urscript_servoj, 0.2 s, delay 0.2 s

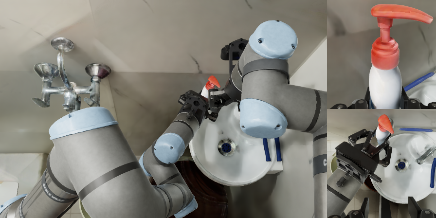R joints 91 -90 92 -92 -89 346, 494 -114 305, 0 0 -100, 26 -97 0, 58. L joints 41 -53 122 -217 -66 -17, 618 -77 92, 82 -31 -48, -34 -94 4, 40. Camera 149 35 1051, 38 2 -93, 19 -98 6
servoj([1.5881, -1.5629, 1.5995, -1.6092, -1.5619, 6.0364]) # right
rq_move(86) # right
servoj([0.7183, -0.9184, 2.1209, -3.7889, -1.1495, -0.2940]) # left
rq_move(140) # left

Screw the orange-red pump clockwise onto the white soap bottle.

servoj([0.7200, -0.9031, 2.1170, -3.8030, -1.1504, -0.2937]) # left
rq_move(251) # left
